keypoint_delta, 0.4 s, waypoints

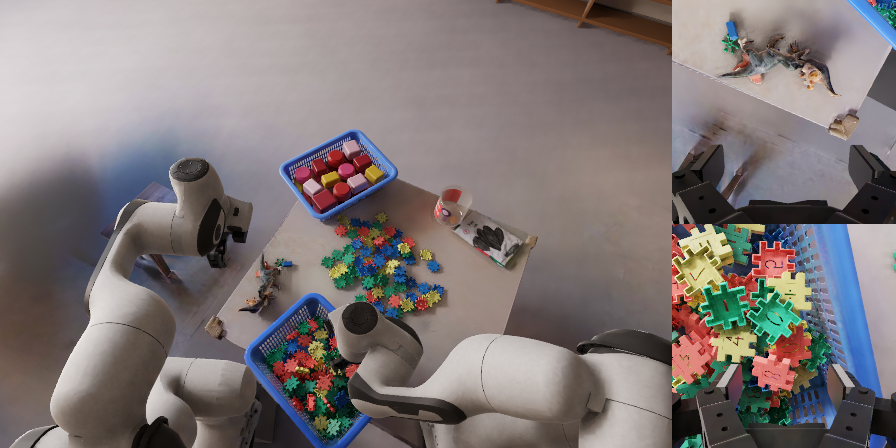R 63 1082 227, 2 100 -3, 89 0 45, 60. L -263 908 464, -2 100 2, -8 2 -100, 85. Camera 1217, 1 86 51, 100 -1 0

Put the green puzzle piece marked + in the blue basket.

R564484598487497554489501439
